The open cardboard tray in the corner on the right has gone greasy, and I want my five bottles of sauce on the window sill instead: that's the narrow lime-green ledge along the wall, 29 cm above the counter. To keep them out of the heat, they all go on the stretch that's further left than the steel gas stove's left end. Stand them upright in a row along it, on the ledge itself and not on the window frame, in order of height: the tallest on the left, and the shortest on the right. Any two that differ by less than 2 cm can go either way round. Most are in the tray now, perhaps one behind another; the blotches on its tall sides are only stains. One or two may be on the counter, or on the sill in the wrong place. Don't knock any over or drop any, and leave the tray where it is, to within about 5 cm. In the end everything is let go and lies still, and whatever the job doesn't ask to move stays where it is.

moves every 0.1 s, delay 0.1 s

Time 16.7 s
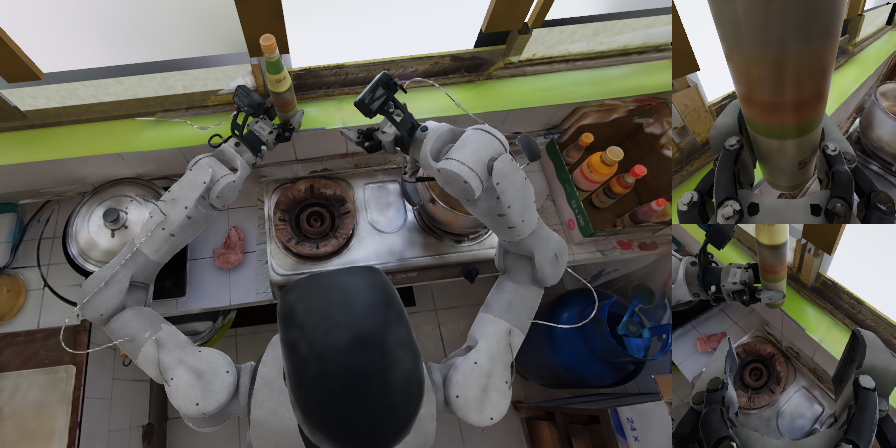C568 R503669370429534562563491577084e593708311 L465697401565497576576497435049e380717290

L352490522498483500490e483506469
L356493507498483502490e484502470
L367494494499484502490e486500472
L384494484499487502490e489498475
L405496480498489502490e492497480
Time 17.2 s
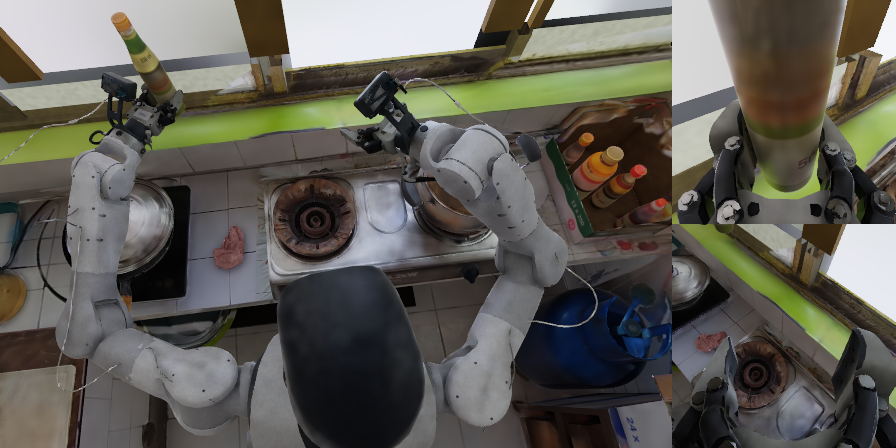C568 R503669370429534562563491577084e593708311 L396694407542501591591499458049e372720276

L430496482499491502490e494497485
L459497488500495501490e497498491
L484500495e499499497
L496500499
hold
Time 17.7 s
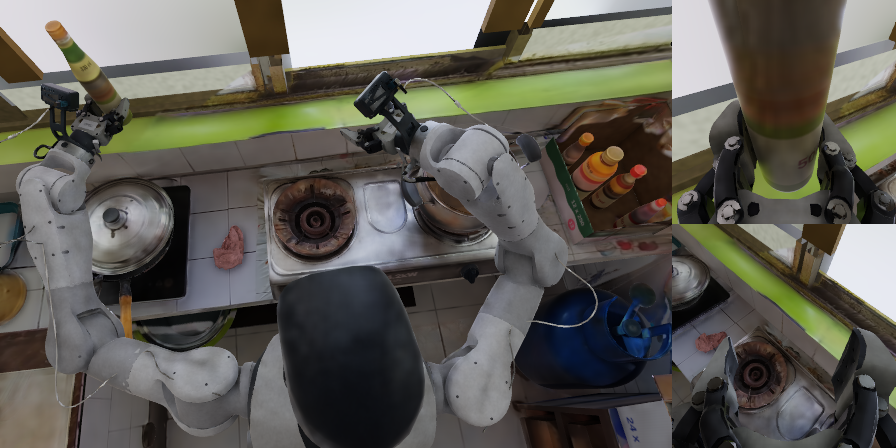C568 R503669370429534562563491577084e593708311 L372693401533504594594500467049e369719271

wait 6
L487504502500497499490e500500500
L456515507501490498490e501500502
L419530510501481497490e502501504
L395543505500475497490e502502506
L393547494500474500490e502502505
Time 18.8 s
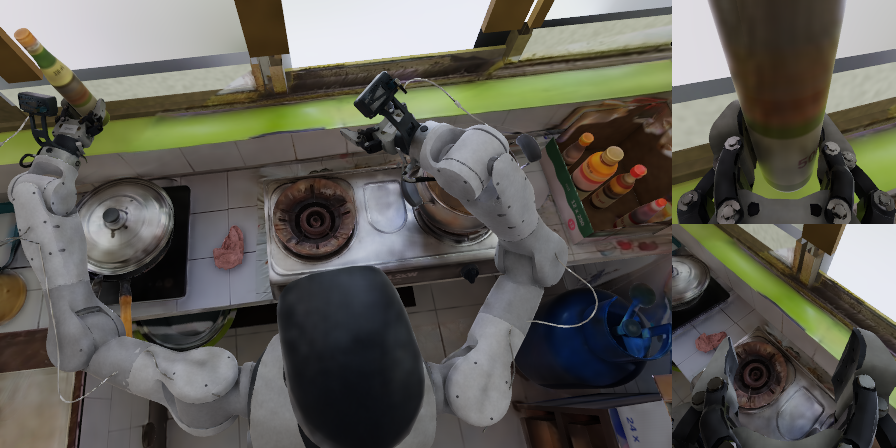C568 R503669370429534562563491577084e593708311 L354698404519500598598499481049e370719271

L410541485500478502490e502501504
L443528486499486502490e501501503
L477513494499494501490e501500502
L496503500
hold
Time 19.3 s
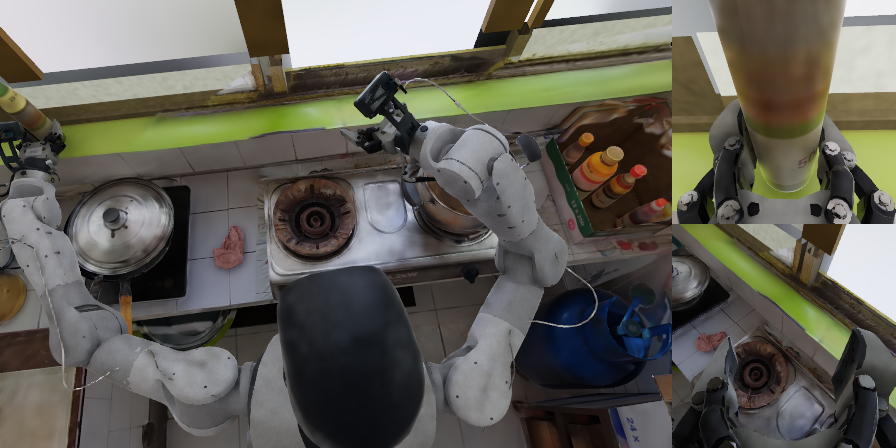C568 R503669370429534562563491577084e593708311 L317713400488500599599500512049e370719273

hold
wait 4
L500502501
L500504503
L500505504
L500504503
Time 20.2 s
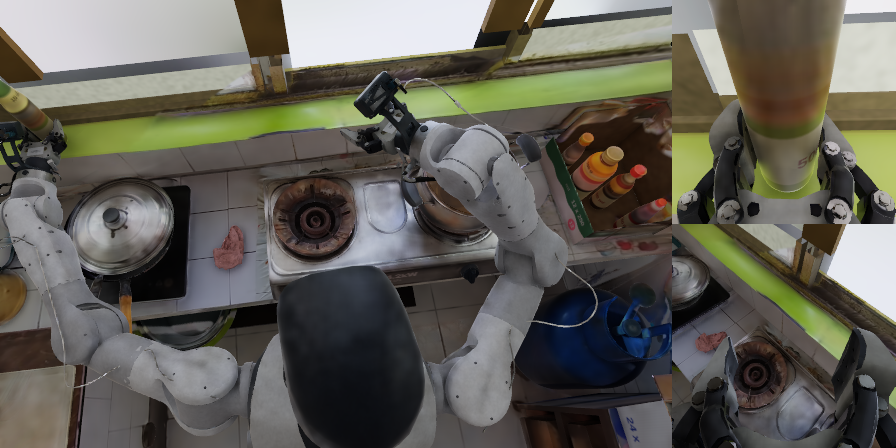C568 R503669370429534562563491577084e593708311 L318715401488500599599501512049e371720274

L500503502
L500503502
L500504503
L500504502
L500503502
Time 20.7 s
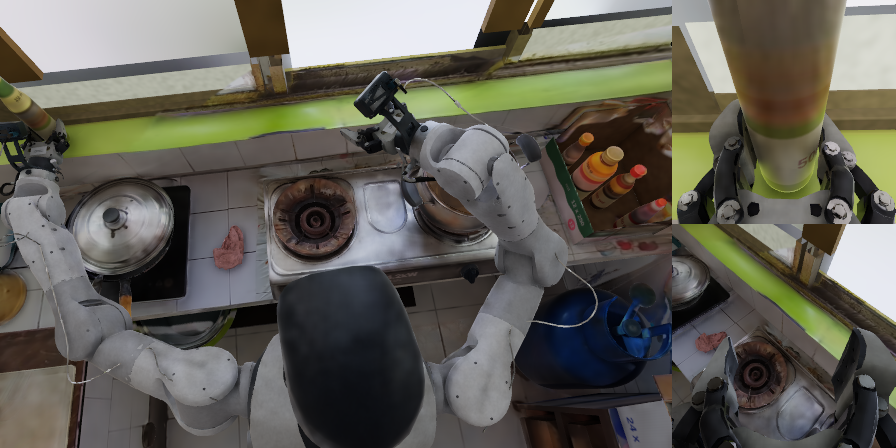C568 R503669370429534562563491577084e593708311 L318716402488500599599501512049e372720276

L500502502
L500503501
L500504500
L500505500
L500506500
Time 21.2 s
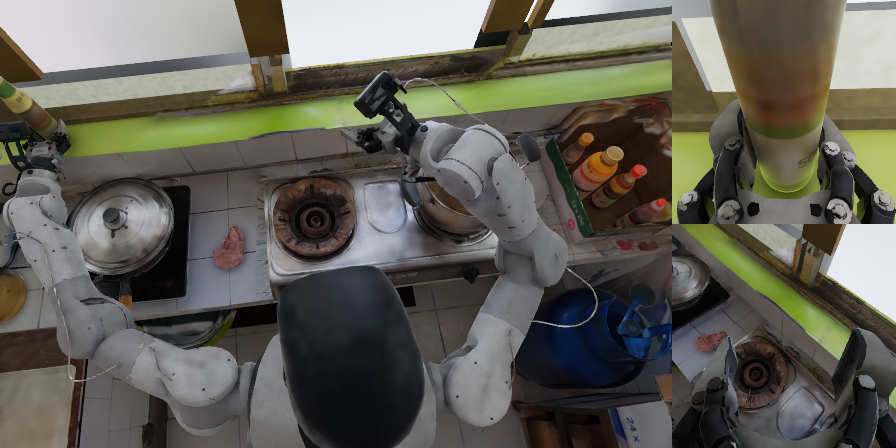C568 R503669370429534562563491577084e593708311 L318717403488500599599500512049e372721277

L500506500
L500504500499500500540
L500503500499500500540
L500501500500500500540
L500501500500500500540
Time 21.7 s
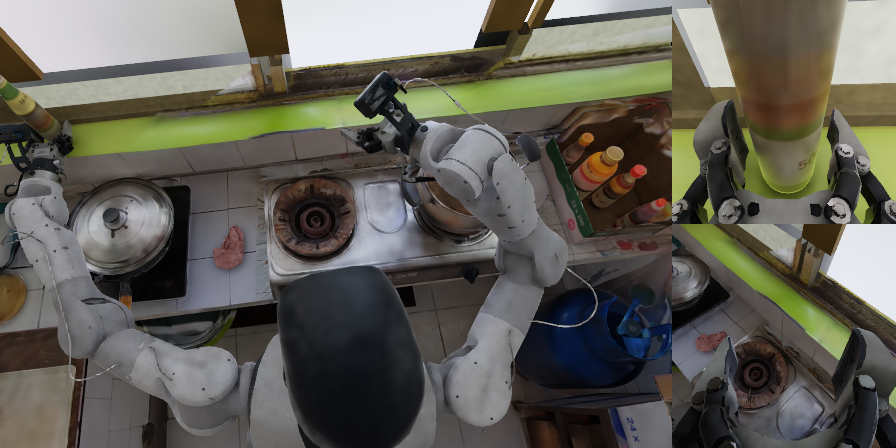C568 R503669370429534562563491577084e593708311 L318719403488500599599500512074e372721277

L500502500499500500539
L500502500499500500526
L500501500500500500510
hold
hold
